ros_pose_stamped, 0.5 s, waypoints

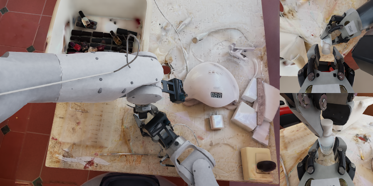R 376 9 50, 68 73 -11, 73 -68 0, 46. L 375 7 107, 1 0 -100, -98 -18 -1, 43. Camera 169 -5 853, 32 3 -95, 8 -100 0
right_pose: {position: {x: 0.3762, y: 0.0089, z: 0.0503}, orientation: {x: -0.682, y: -0.297, z: -0.612, w: 0.269}}
right_gripper: {position: 0.0457}
left_pose: {position: {x: 0.3746, y: 0.0069, z: 0.1067}, orientation: {x: -0.769, y: 0.639, z: -0.002, w: 0.003}}
left_gripper: {position: 0.0431}

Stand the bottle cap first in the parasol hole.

right_pose: {position: {x: 0.3752, y: 0.0068, z: 0.0581}, orientation: {x: -0.675, y: -0.302, z: -0.614, w: 0.275}}
right_gripper: {position: 0.0015}
left_pose: {position: {x: 0.3652, y: 0.0087, z: 0.1734}, orientation: {x: -0.806, y: 0.589, z: -0.051, w: -0.021}}
left_gripper: {position: 0.0542}
